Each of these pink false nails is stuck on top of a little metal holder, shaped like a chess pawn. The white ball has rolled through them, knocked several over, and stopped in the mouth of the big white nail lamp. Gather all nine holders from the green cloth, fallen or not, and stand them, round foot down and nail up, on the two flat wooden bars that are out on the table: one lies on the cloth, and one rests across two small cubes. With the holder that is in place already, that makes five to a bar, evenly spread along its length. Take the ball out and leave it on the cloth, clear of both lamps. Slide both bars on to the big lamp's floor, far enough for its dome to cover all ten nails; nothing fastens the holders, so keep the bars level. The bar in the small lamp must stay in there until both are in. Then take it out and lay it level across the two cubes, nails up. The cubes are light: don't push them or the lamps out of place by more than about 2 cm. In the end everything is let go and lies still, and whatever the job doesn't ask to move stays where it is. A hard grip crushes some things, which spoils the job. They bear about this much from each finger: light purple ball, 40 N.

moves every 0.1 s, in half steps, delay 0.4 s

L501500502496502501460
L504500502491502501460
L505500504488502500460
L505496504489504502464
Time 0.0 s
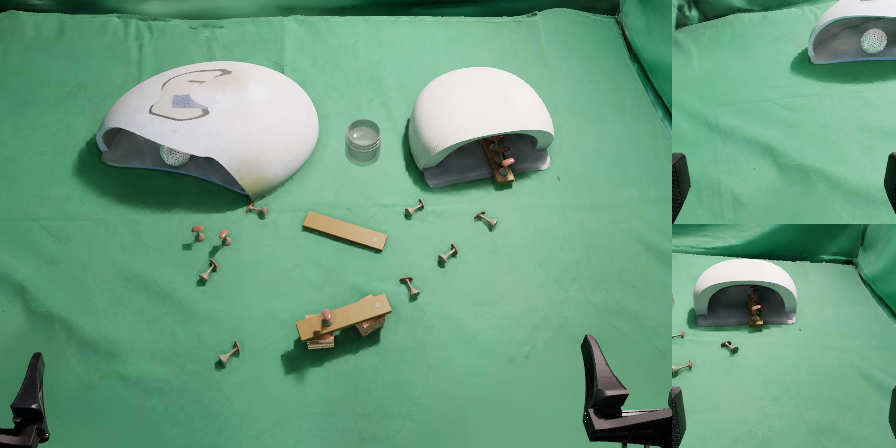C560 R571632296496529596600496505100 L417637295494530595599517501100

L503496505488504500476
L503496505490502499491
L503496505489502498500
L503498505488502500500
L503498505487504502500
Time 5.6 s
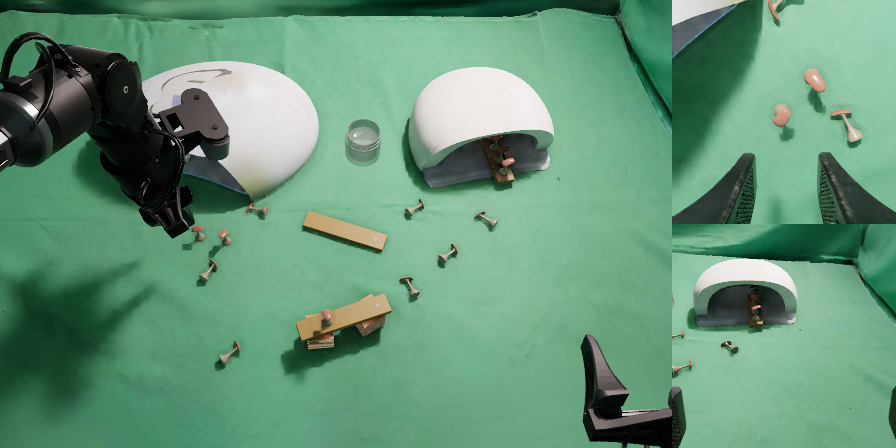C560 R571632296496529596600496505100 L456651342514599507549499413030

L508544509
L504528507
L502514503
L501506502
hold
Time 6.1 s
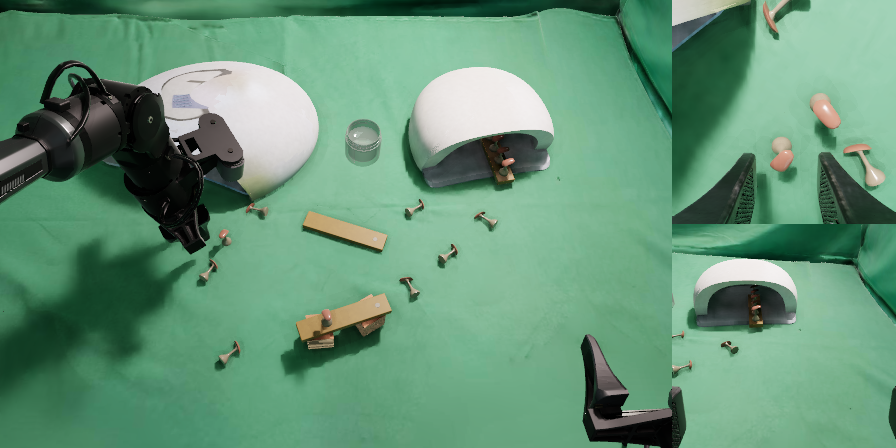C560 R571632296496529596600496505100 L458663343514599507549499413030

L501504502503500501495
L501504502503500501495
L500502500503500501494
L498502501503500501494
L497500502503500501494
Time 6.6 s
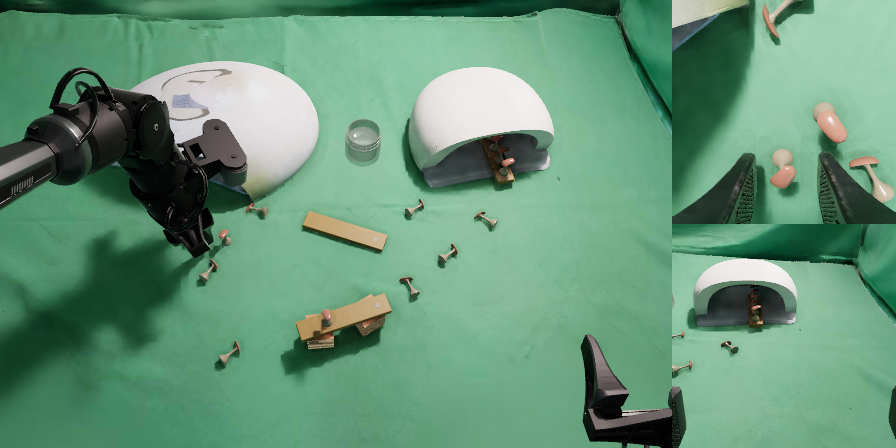C560 R571632296496529596600496505100 L458665344515599507549499413029

L497498502502500499494
L498496501500500500494
L498496501500500500494
L498496501500500500494
L498496501500500500495
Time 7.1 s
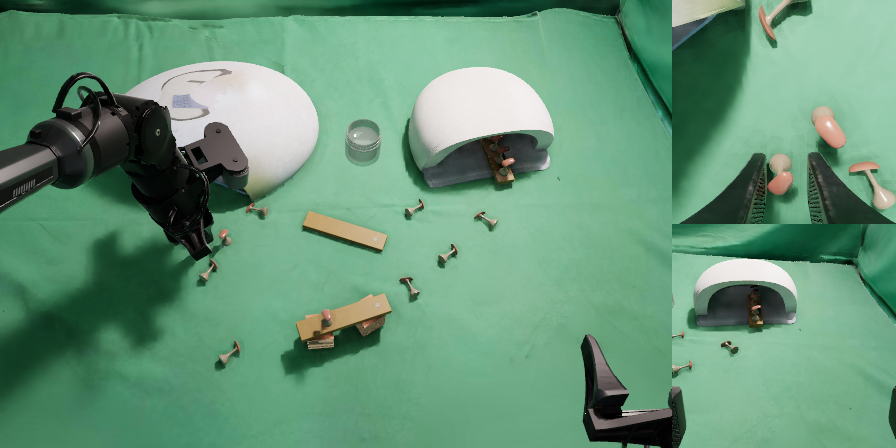C560 R571632296496529596600496505100 L458666344515599508548500412019

L498496501500500500495
L498498501500500500495
L498498501500500500495
L497482499500500500507
L497466499
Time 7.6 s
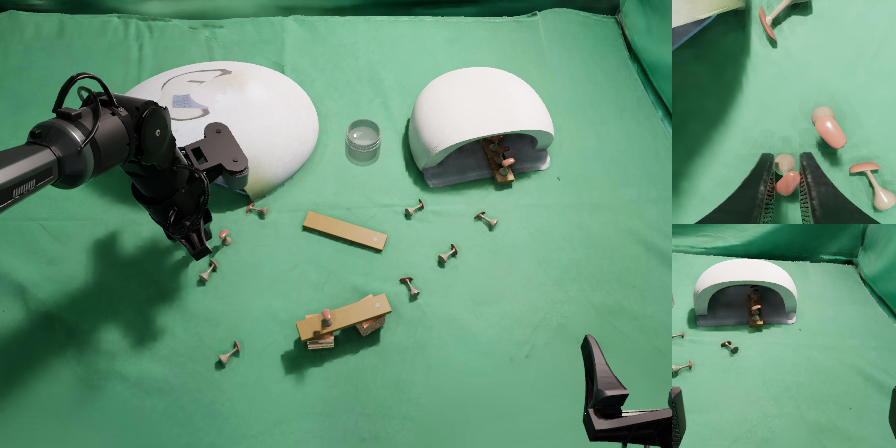C560 R571632296496529596600496505100 L458666344515599508548500412011

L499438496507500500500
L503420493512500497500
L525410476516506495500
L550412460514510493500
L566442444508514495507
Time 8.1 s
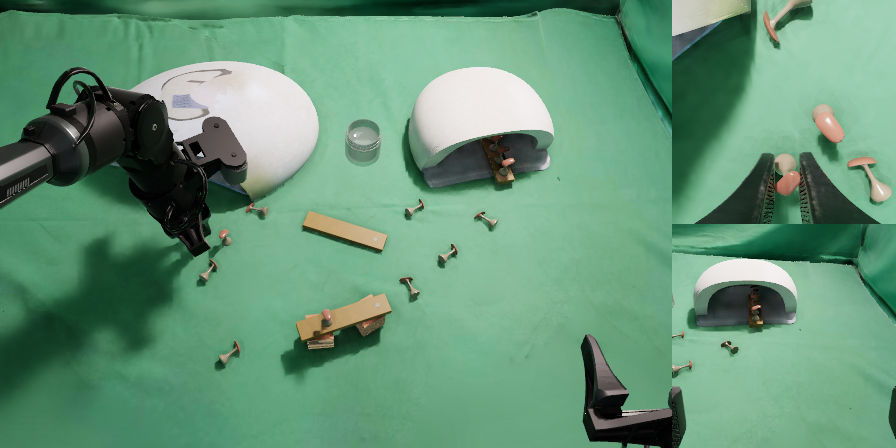C560 R571632296496529596600496505100 L458662344515598509548501412011

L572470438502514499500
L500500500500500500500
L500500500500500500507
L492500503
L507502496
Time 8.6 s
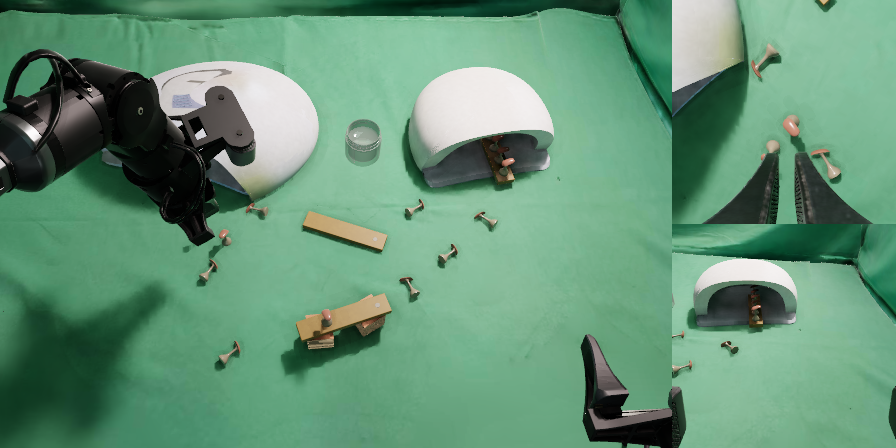C560 R571632296496529596600496505100 L466645340521596519543509410006

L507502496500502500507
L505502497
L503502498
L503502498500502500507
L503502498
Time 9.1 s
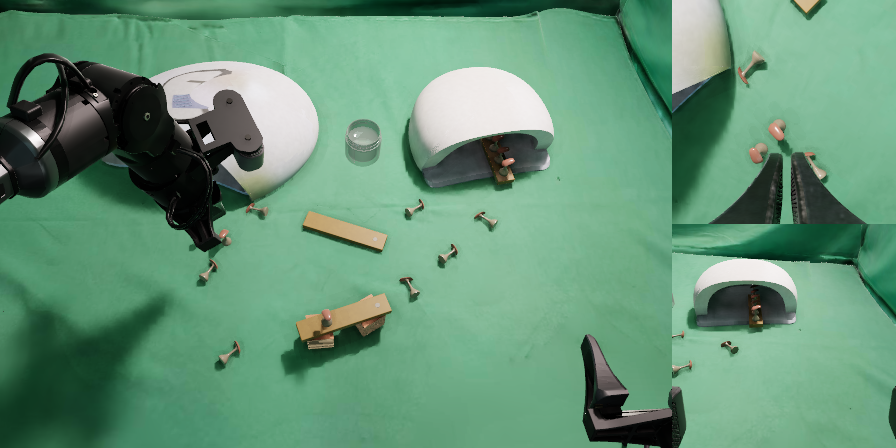C560 R571632296496529596600496505100 L467644338521596519543508410003

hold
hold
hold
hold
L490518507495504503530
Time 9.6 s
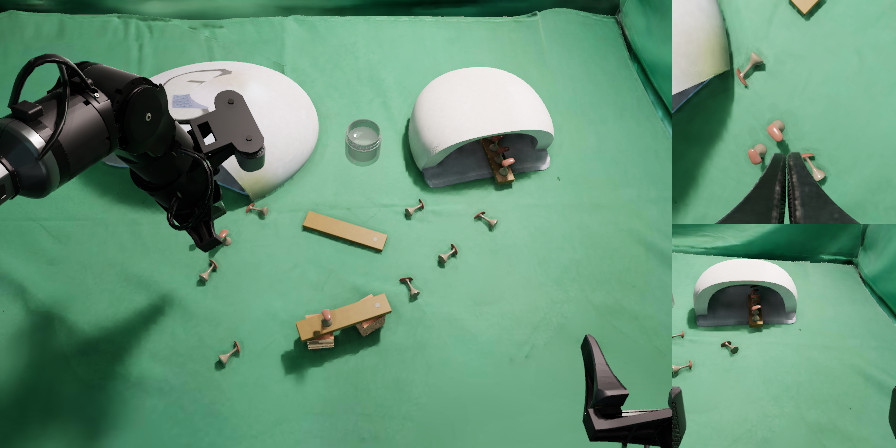C560 R571632296496529596600496505100 L467644338521596519542508410000

L480534513491510508530
L472546519488512508518
L469548518488512508500
L474540515487510506500
L479532511489508505500
L484526508489506502500
L484522505491504501500
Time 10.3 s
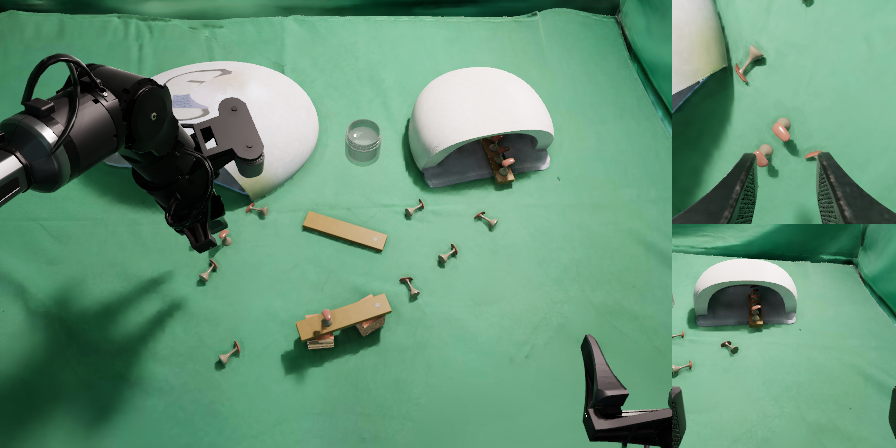C560 R571632296496529596600496505100 L465649340519597515536508407029

L487518506492504503500
L487518506492502503500
L489518505492502503500
L486518504492502503500
L489514502494502502500
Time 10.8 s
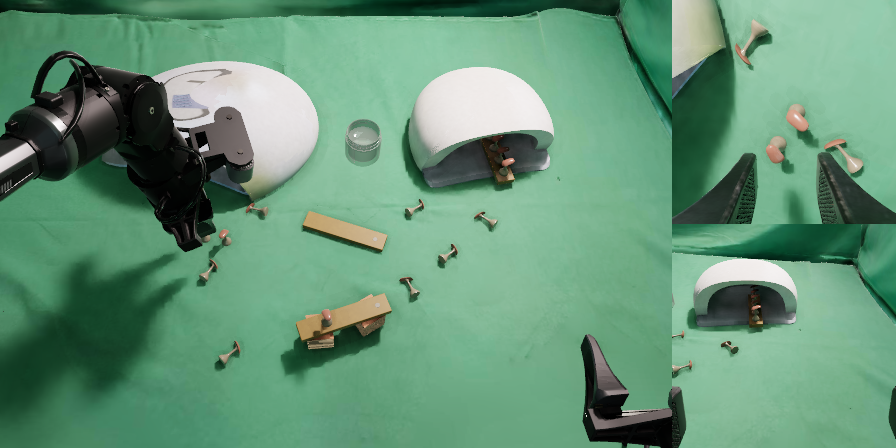C560 R571632296496529596600496505100 L462654342517598510530504405029

L491508501
L494506502
L496504501
L496504501
L494504499
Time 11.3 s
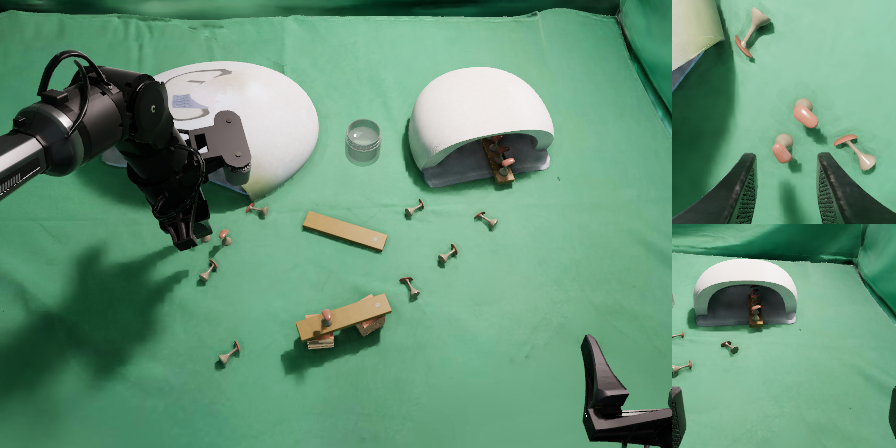C560 R571632296496529596600496505100 L460657343516598507528502404029

L496504498
hold
hold
hold
hold
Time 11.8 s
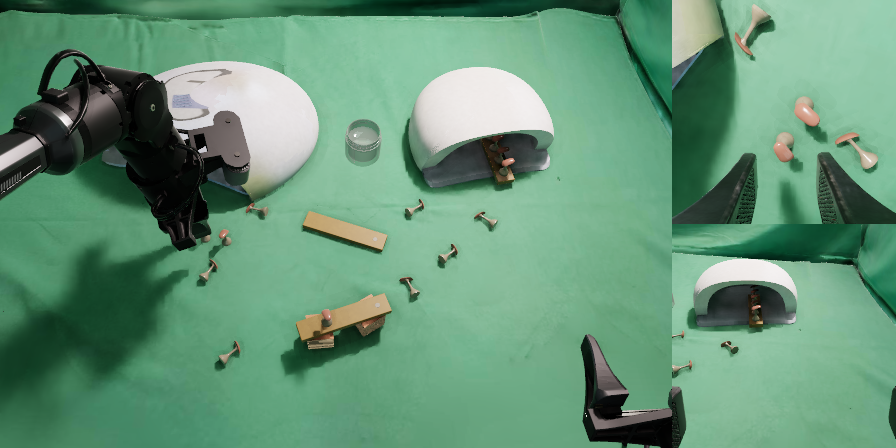C560 R571632296496529596600496505100 L460657343516599506527501404029

hold
L501518504502498499500
L501534509
L504542507
L508542504
L507528503
L507514503
L506506501
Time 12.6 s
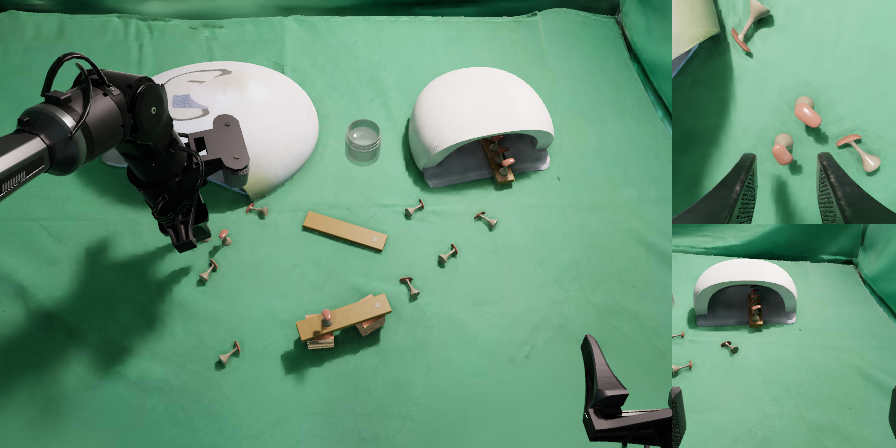C560 R571632296496529596600496505100 L459660343516599505528500404029

L506504501
L506504501502500499495
L506504501502500499495
L504504499502500499494
L503502498503502501494
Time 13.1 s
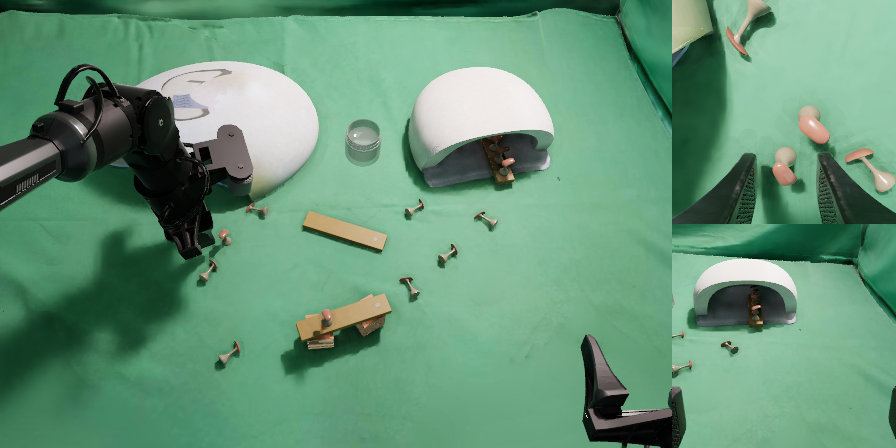C560 R571632296496529596600496505100 L460664344516599505529500404029

L502502499500502500494
L500498500500500500494
L498498501500500500494
L498498501500500500494
L500498500500500500495
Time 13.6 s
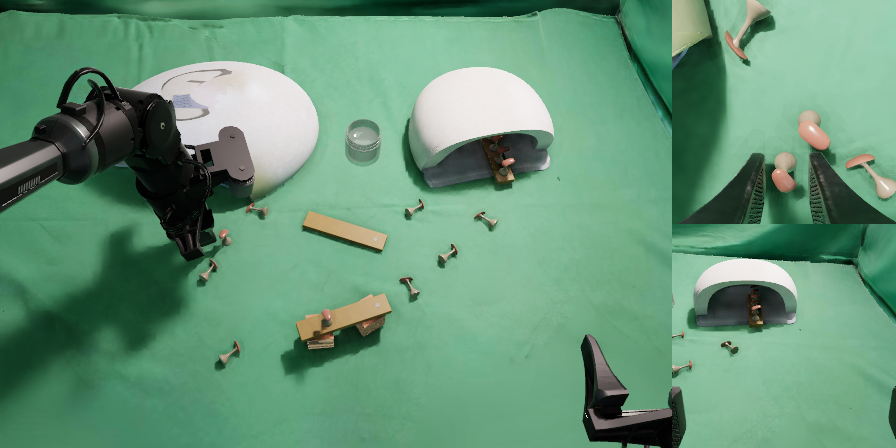C560 R571632296496529596600496505100 L460665344516599505529500404020

L498498501500500500495
L500498500500500500495
L500498500500500500495
L500498500500500500495
L500498500500500500507
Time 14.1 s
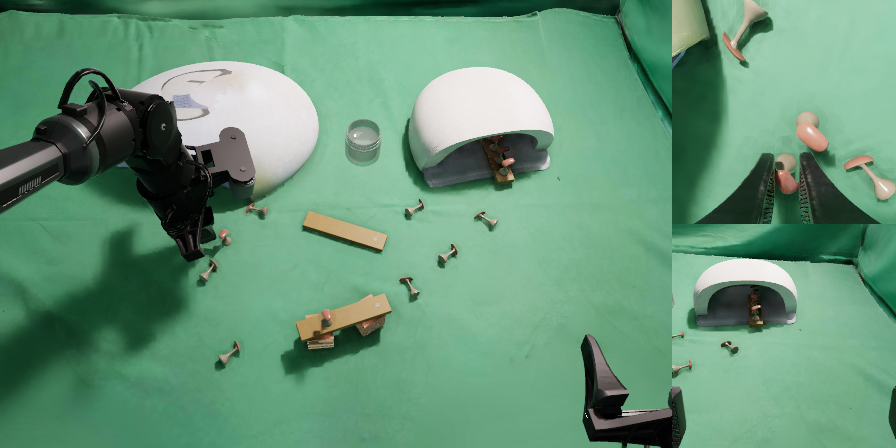C560 R571632296496529596600496505100 L460665344516599505529500404011

L498482501
L497466499503500501500
L499434496509500499500
L502410492514500496500
L528402474517504493500
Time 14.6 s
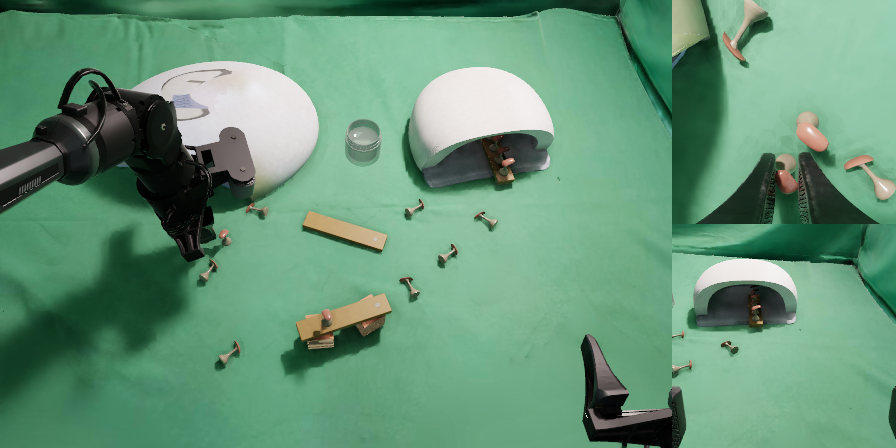C560 R571632296496529596600496505100 L460665344516599505529501404011

L552408456516506495500
L567440442508508497500
L568468439502510499500
L564486441498510501500
L563494442497510502500
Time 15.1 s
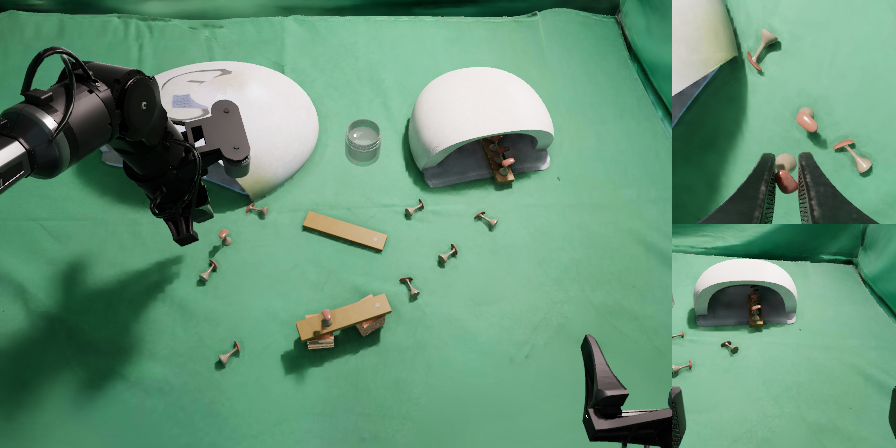C560 R571632296496529596600496505100 L463650343520597514527508404011

L563496442495508503500
L563498442495508503500
L564500444495508503500
L566502447497508502500
L564504451495506503500
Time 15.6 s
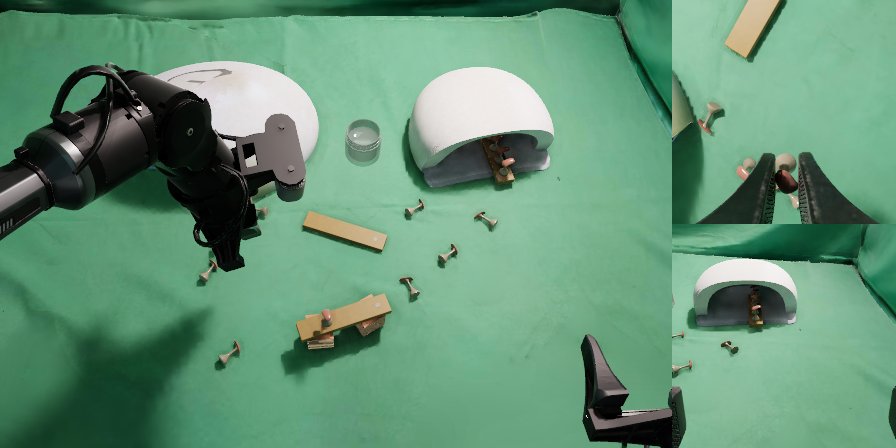C560 R571632296496529596600496505100 L479643332524596514520510402011

L543504467
L536508471496498505500
L531510475496494505500
L533510474496492505500
L528510477496492505500
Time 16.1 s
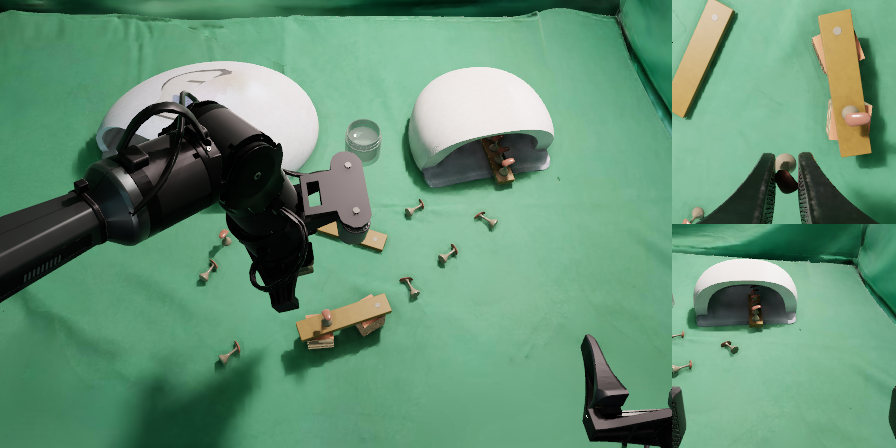C560 R571632296496529596600496505100 L493643320524597510513507401011

L522508483499494506500
L517506486499496506500
L512506490499496506500
L509510492496488505500
L507514496496482508500
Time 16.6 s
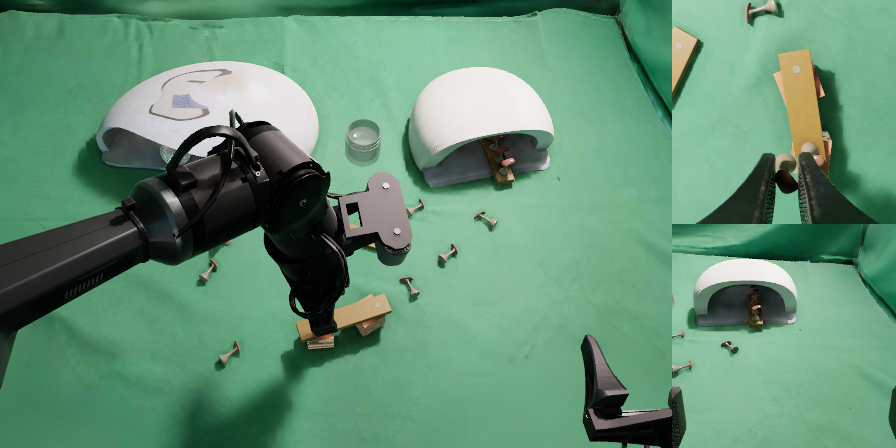C560 R571632296496529596600496505100 L500644315523597508516504401011

L505518497494476509500
L502516496494478509500
L499512498497486507500
L497506499499492506500
L497504502
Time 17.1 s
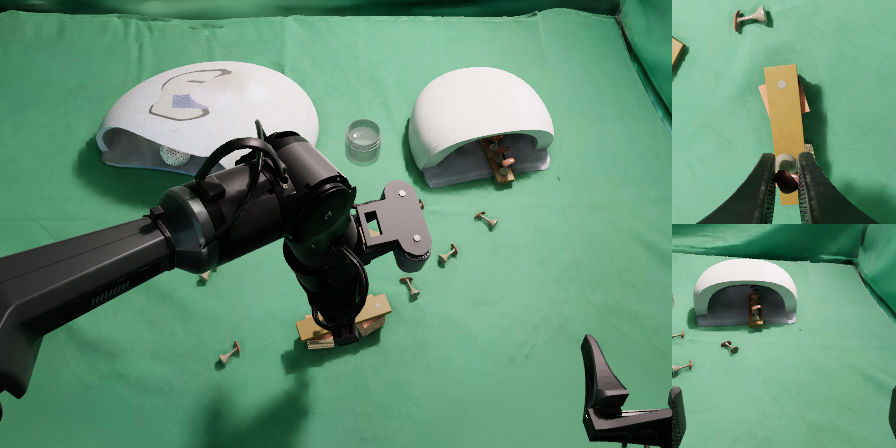C560 R571632296496529596600496505100 L503646313520598507523502403011

hold
L498502501
hold
hold
hold
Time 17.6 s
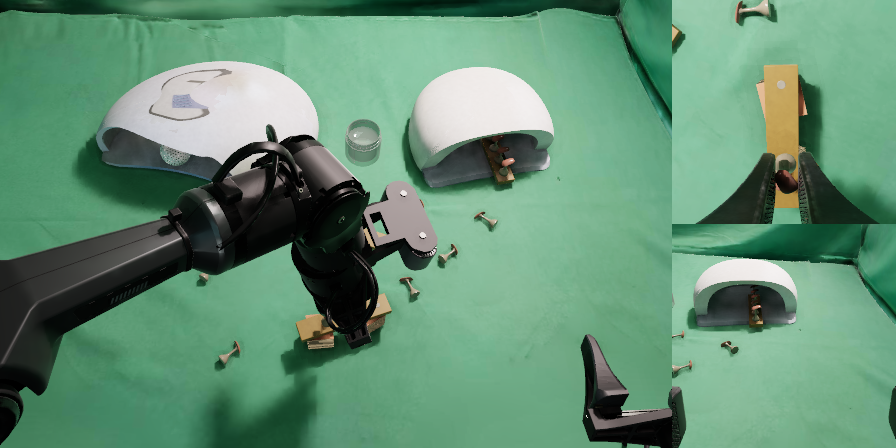C560 R571632296496529596600496505100 L504647312517598506530501405011

hold
hold
hold
L499514503
L498524504
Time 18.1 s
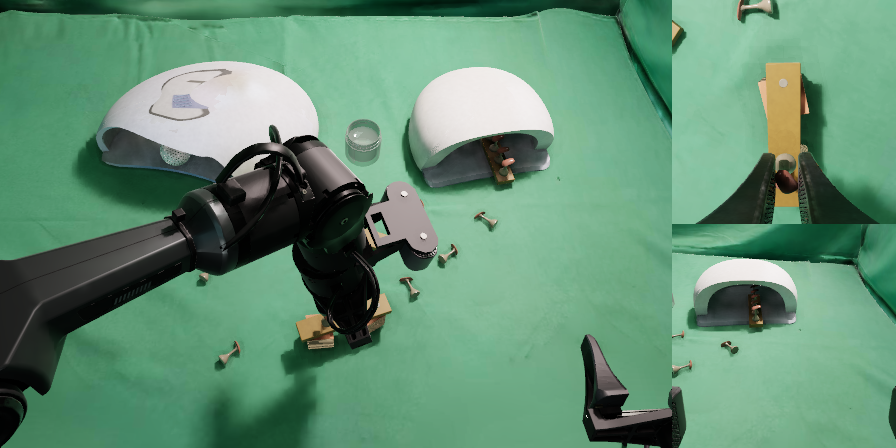C560 R571632296496529596600496505100 L503647313516599506531501405011

L496530505
L497530507
L500526507
L498524508501498497500
L498522508
L497522507
L499522506
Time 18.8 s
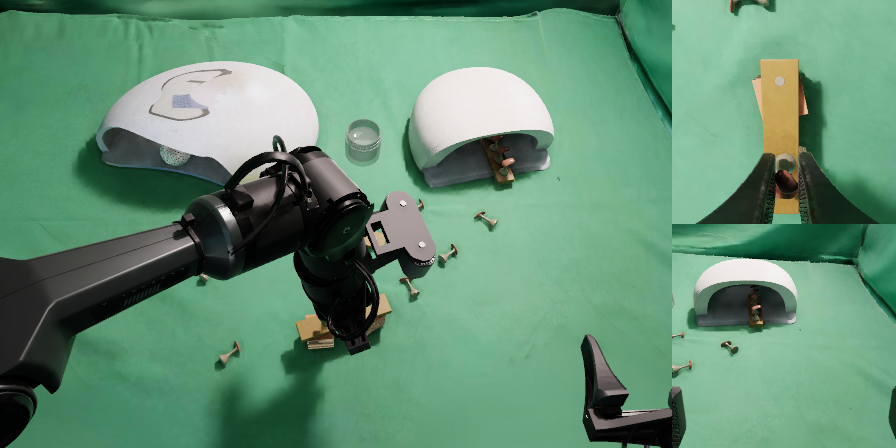C560 R571632296496529596600496505100 L503651312515599505530501405011

L499516506
L499512506
L499506506
L499506506
L499506506
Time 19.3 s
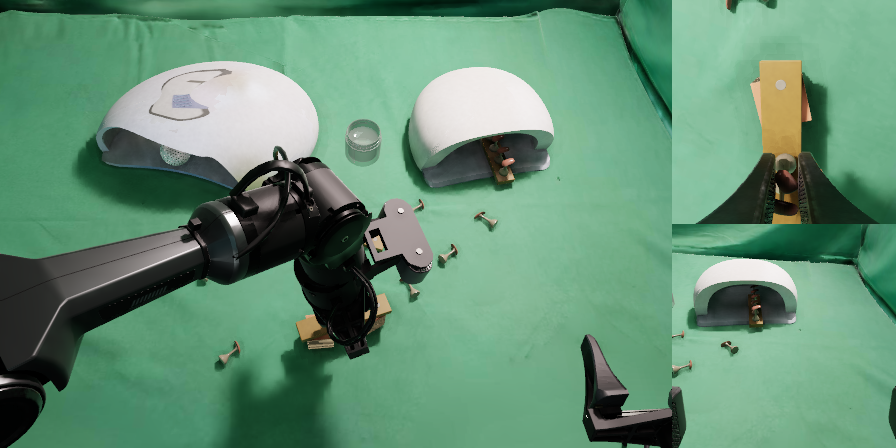C560 R571632296496529596600496505100 L503655312515599505531501405011

L497506507
L498504504
L498502504
hold
hold
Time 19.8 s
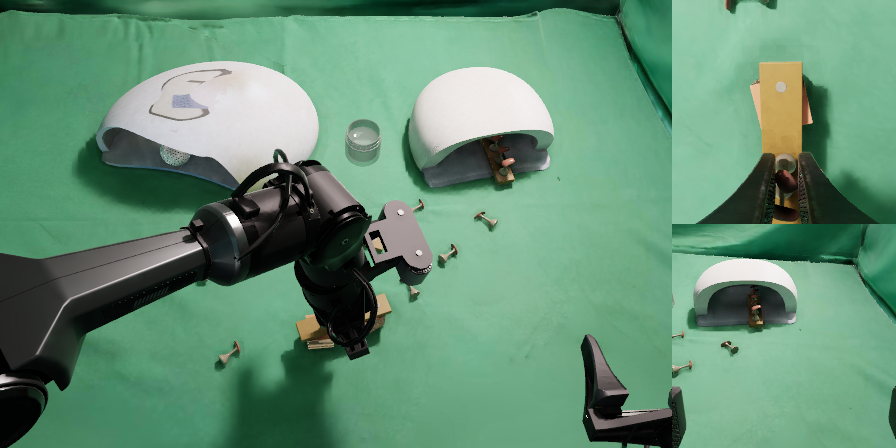C560 R571632296496529596600496505100 L503655312515599506531501405011

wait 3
L499500498499500498514
L499500498499500498508
hold
L504496499
L506496498
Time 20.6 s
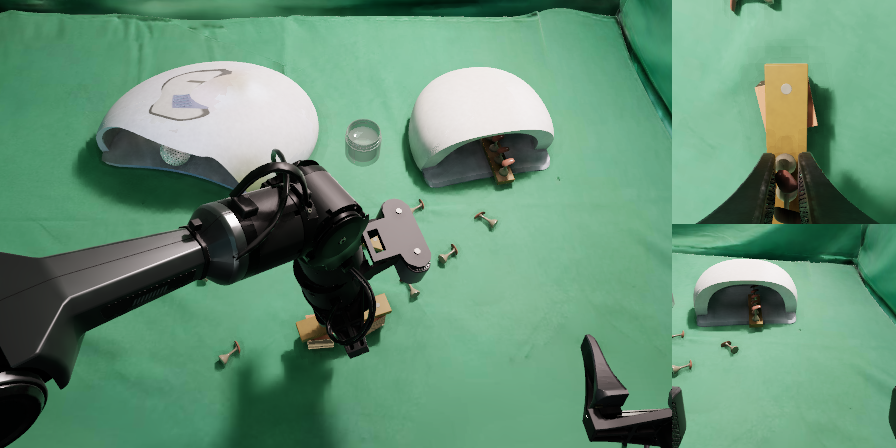C560 R571632296496529596600496505100 L503656313516599506531501405013

L506494498
L504496499
L503480498
L504464495500502500500
L501452494
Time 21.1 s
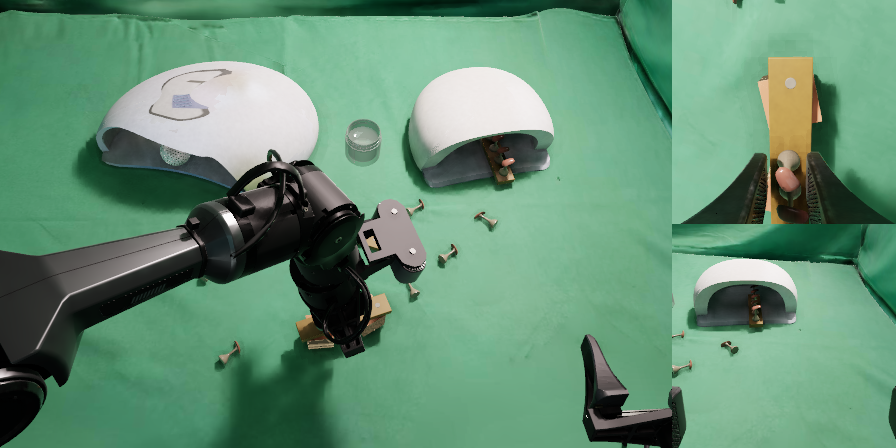C560 R571632296496529596600496505100 L502656313515599506532500405019

L497446492
L471466507496490508500
L445486522493478512500
L424502533492468513511
L413510543492460513511
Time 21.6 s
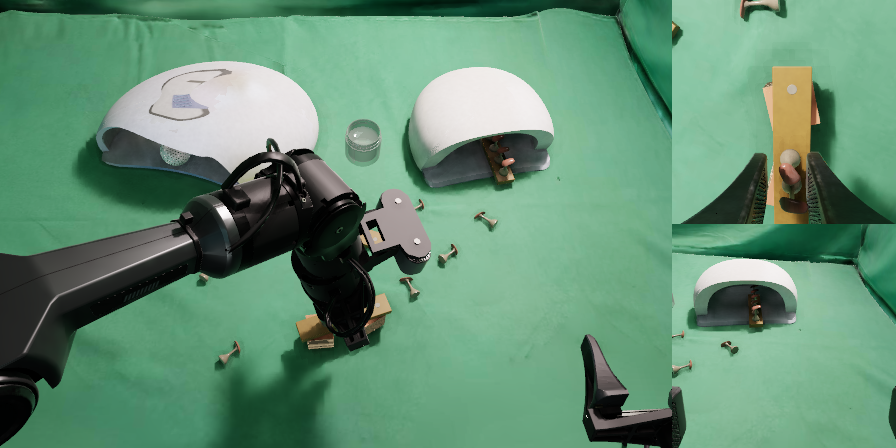C560 R571632296496529596600496505100 L503652314517598507532501405019

L430510532493468512506
L430512529493468512500
L424514531492466513500
L436512523493472512500
L428512526493468512500
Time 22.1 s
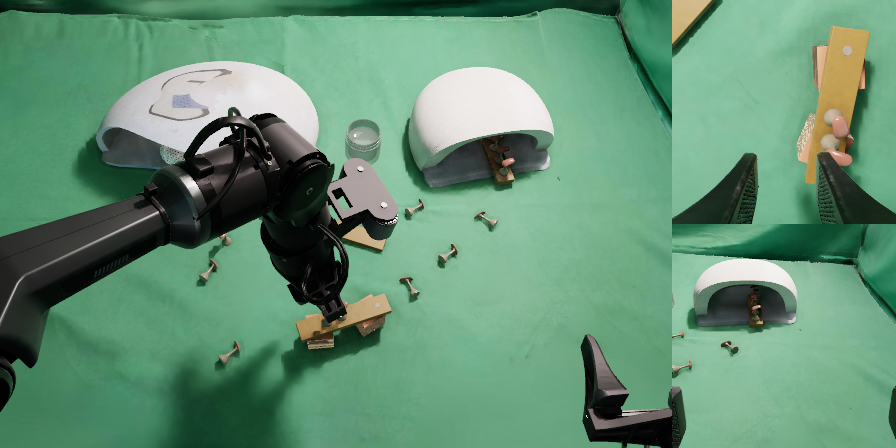C560 R571632296496529596600496505100 L494649319513599505546499411029

L423516529492466513500
L438512522493472512500
L434514524492470513500
L438518522492472513500
L438518522492472513500
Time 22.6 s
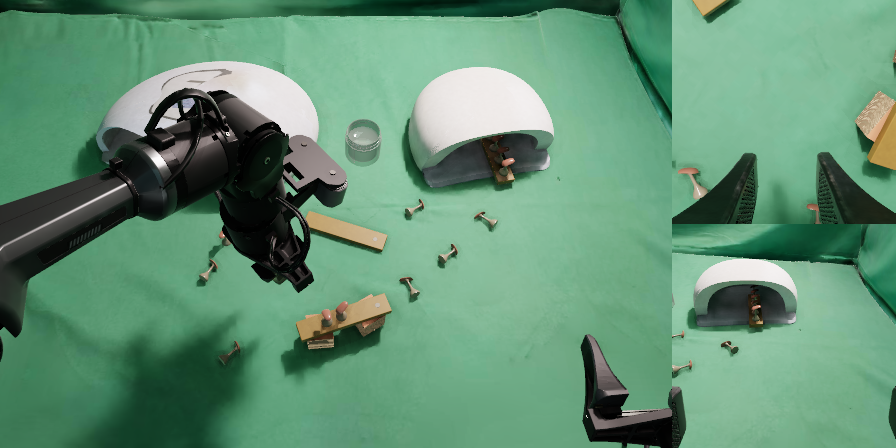C560 R571632296496529596600496505100 L482651326508600504564498423029

L455514515494480509500
L463516512494484509500
L469518511494486509500
L469520508494486509500
L469518508494488509500
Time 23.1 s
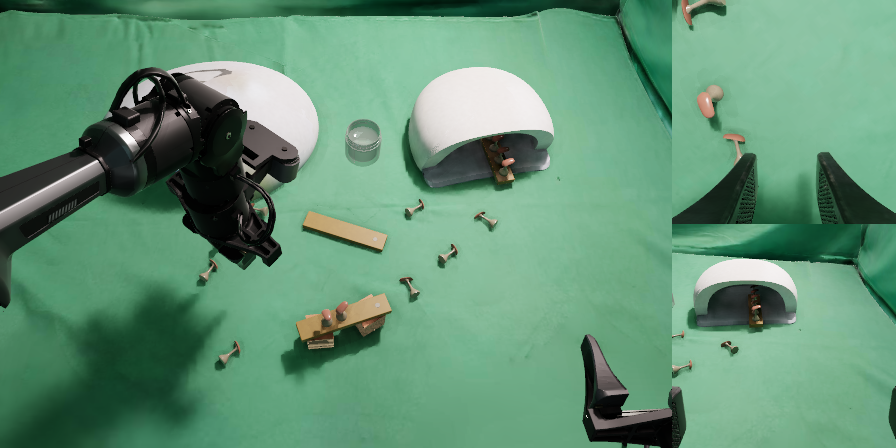C560 R571632296496529596600496505100 L471654331503600501577498437029

L474516508494490509500
L476516506494490509500
L476514506494490509500
L474514505494490509500
L476512504496492508500
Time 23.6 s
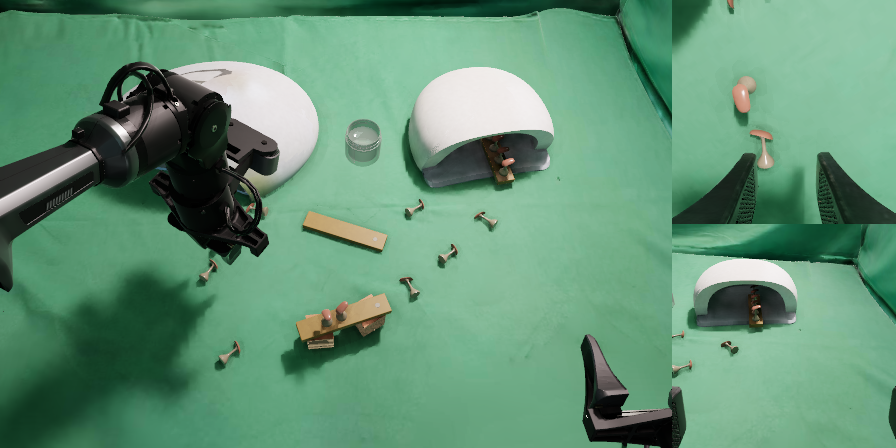C560 R571632296496529596600496505100 L467656333501600499583499444029

L481508500496494508500
L486506500496496505500
L489504498496498505500
L489504498496498505500
L489504498496498505500
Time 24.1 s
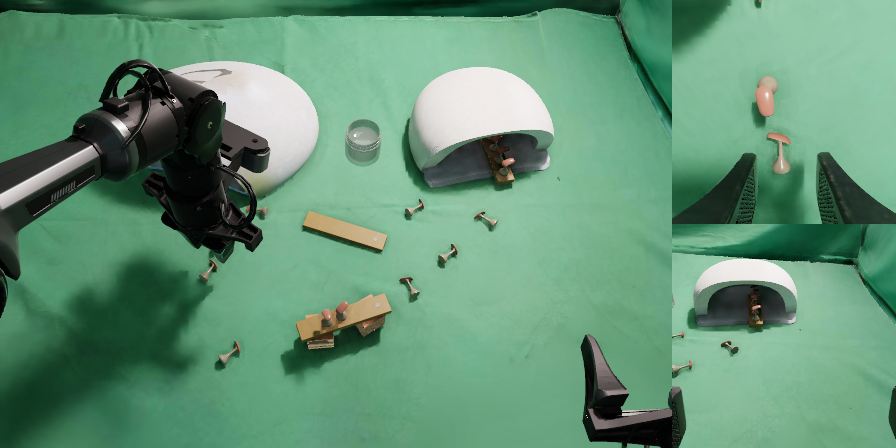C560 R571632296496529596600496505100 L464658335499600497585499448029

L489504498496498505500
L492502498
L494502499
hold
hold
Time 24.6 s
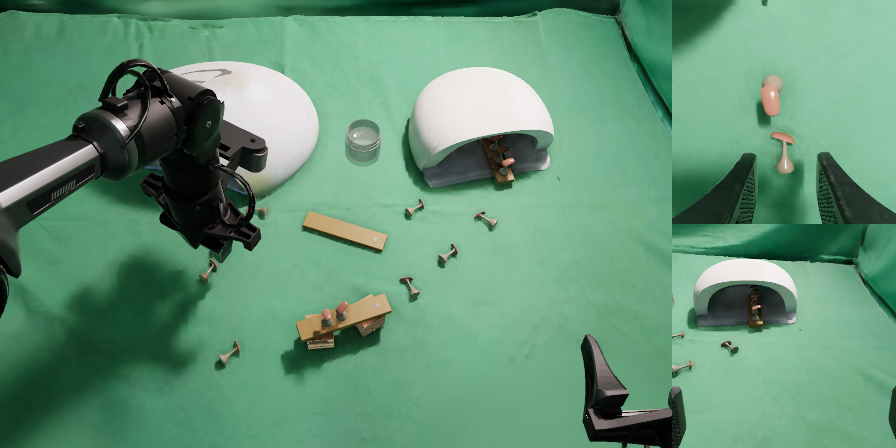C560 R571632296496529596600496505100 L464659335498600496586499448029

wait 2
L500506500
L500512500
L500516500498500501500
L500520500
L501522502
L501520502500500500500
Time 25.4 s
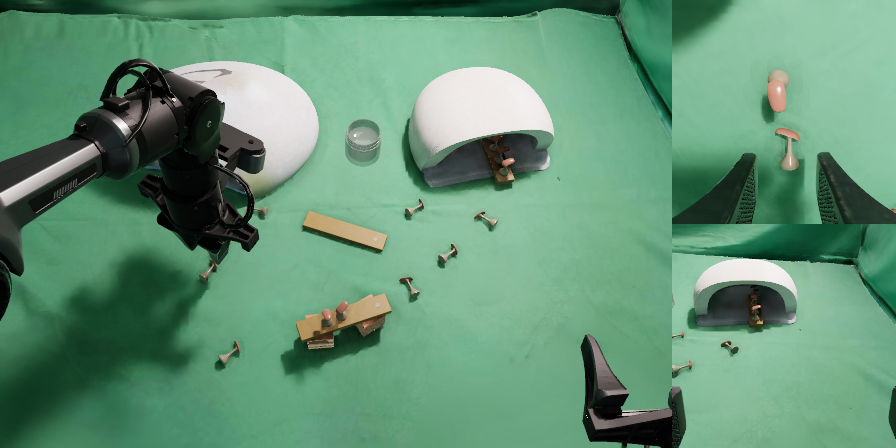C560 R571632296496529596600496505100 L463659334497600494586500449029

L501520502
L501522502
L500522500
L500524500
L503522501500500500500
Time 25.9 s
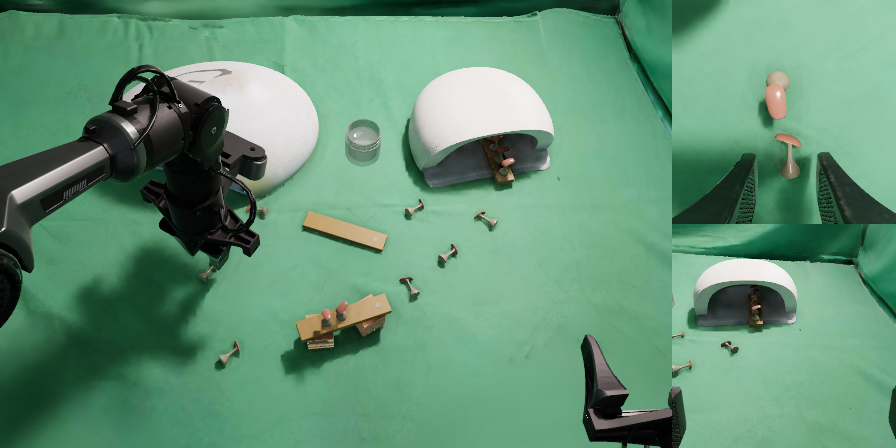C560 R571632296496529596600496505100 L462662334495600492586500449029

L503522501
L501520502
L502518503
L502518503
L501514502
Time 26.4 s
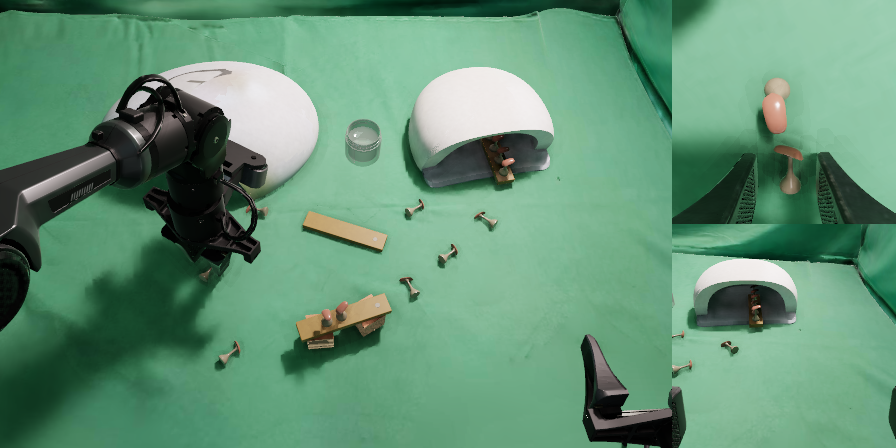C560 R571632296496529596600496505100 L462666333495599491586500449029

L501510502
L501506502
L503506501
L503506501
L501504502
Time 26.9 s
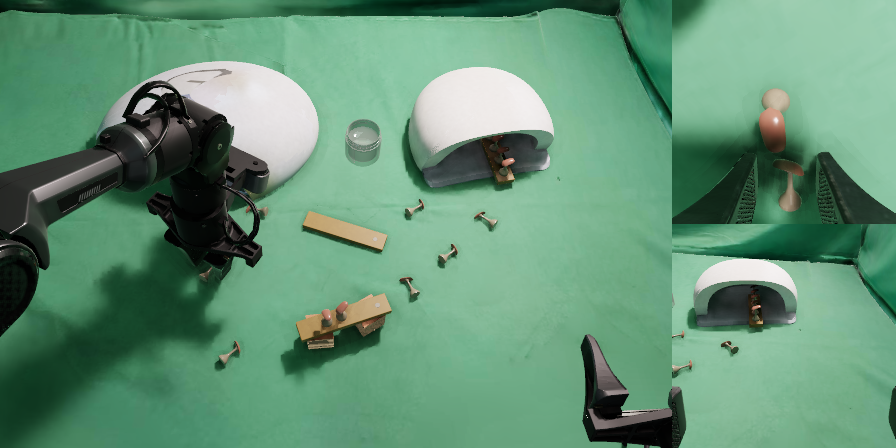C560 R571632296496529596600496505100 L462668334495599491586500449029

L500500500
hold
hold
hold
hold
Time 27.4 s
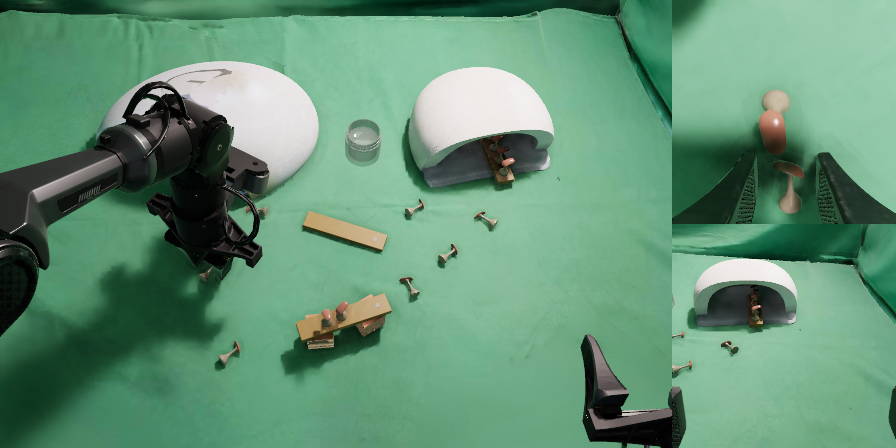C560 R571632296496529596600496505100 L462669334495600492586500449029

L498500501
L496498501498500501500
L497498499498500501495
L498498501498500501495
L497498499498500501494
L497498499498500501494
L498498501498500501494
L498498501500500500494
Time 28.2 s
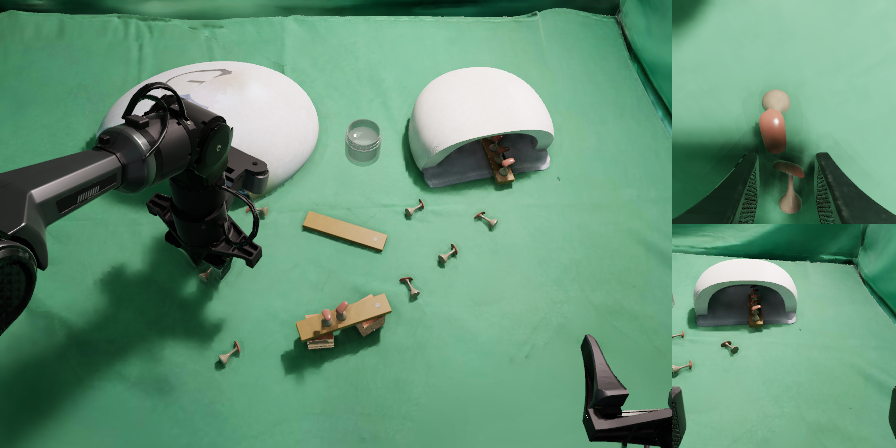C560 R571632296496529596600496505100 L462669334495600492586500449026

L500498500500500500494
L500498500500500500494
L500498500500500500494
L500498500500500500495
L500498500500500500495
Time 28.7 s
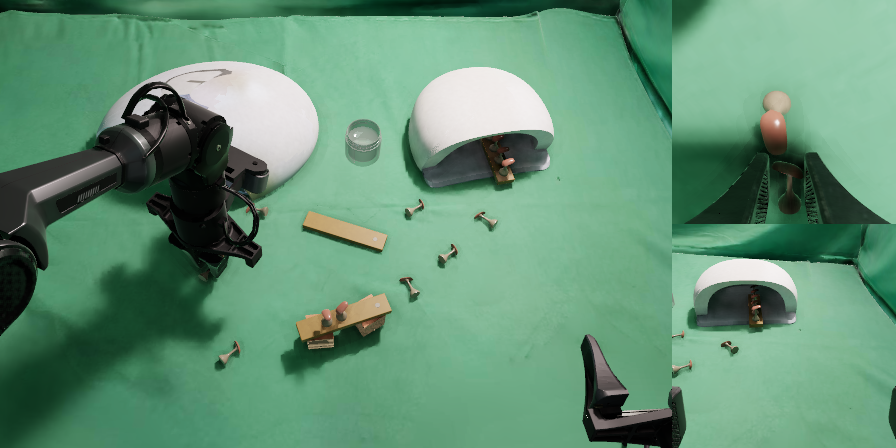C560 R571632296496529596600496505100 L462669334495600492586500449016

L502486499501502502507
L505472497503504501500
L509470492513510498500
L517470486524518496500
L522474483533524492500
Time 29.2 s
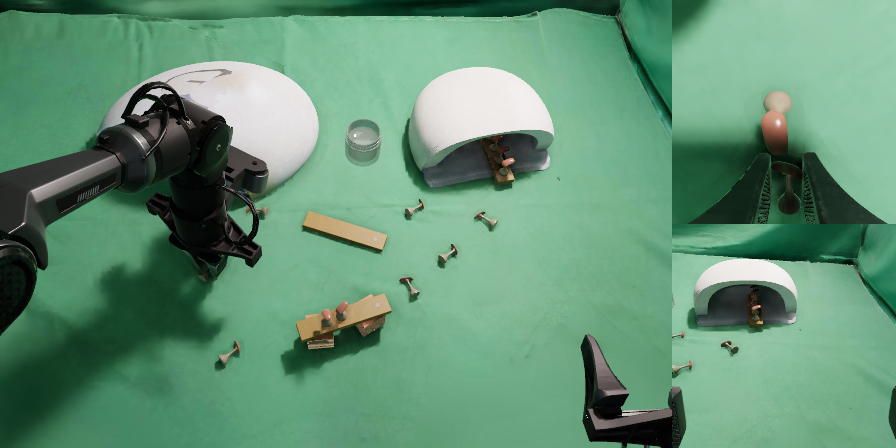C560 R571632296496529596600496505100 L462669334495600492586500449015

L528478484539528491500
L528480484540528488500
L530480483541528485500
L530480483540528484500
L530478483540530481500
